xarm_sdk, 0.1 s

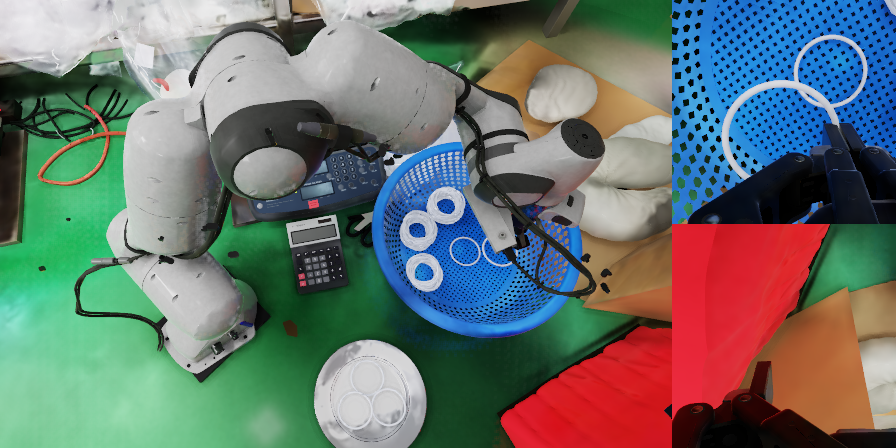R 348 -361 399, 48 -2 -88, -1 100 -3, 89. L 515 -17 139, -4 -2 -100, 44 90 -3, 5. Camera 55 3 963, 26 27 -93, 71 -71 0
right.set_servo_cartesian([348.2, -361.2, 398.9, -178.1, 28.4, -178.4])
right.set_gripper_position(850)
left.set_servo_cartesian([514.5, -16.7, 139.1, -178.0, -1.5, 153.7])
left.set_gripper_position(51)

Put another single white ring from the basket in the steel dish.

left.set_servo_cartesian([424.0, -5.1, 179.7, -179.8, -0.2, 154.2])
left.set_gripper_position(1)
